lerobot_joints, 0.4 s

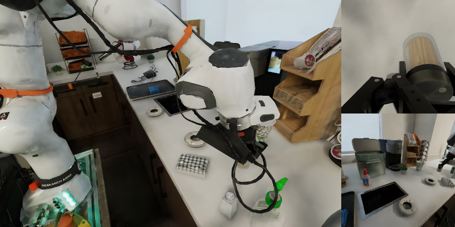R joints -5 14 -24 -125 39 150 -71, 554 -273 92, 35 6 -94, -19 98 -1, 47. Camera 202 -547 484, 34 80 -49, 90 -43 -9
{"j1.pos": -4.9, "j2.pos": 13.6, "j3.pos": -23.7, "j4.pos": -125.2, "j5.pos": 38.7, "j6.pos": 150.2, "j7.pos": -71.2, "grip.pos": 53}

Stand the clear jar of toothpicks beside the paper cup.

{"j1.pos": -9.4, "j2.pos": 27.1, "j3.pos": -20.1, "j4.pos": -104.1, "j5.pos": 38.0, "j6.pos": 137.7, "j7.pos": -77.6, "grip.pos": 7}
